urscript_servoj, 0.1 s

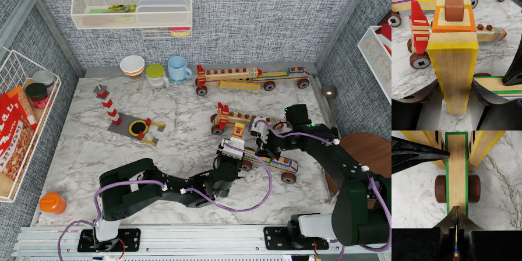R joints 3 79 50 -41 -41 -59, 269 -203 93, 23 67 -71, 94 -33 -1, 0. L joints -72 115 56 51 -50 -7, 280 -119 121, 93 -35 -8, -35 -94 2, 32. Camera -117 3 859, 54 1 -84, -1 -100 -2
servoj([0.0534, 1.3830, 0.8775, -0.7177, -0.7206, -1.0379]) # right
rq_move(255) # right
servoj([-1.2529, 2.0043, 0.9833, 0.8865, -0.8790, -0.1199]) # left
rq_move(160) # left

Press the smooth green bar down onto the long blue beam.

servoj([0.0379, 1.3909, 0.8861, -0.7538, -0.7149, -1.0533]) # right
servoj([-1.2664, 2.0397, 1.0078, 0.8895, -0.9042, -0.1016]) # left
rq_move(255) # left
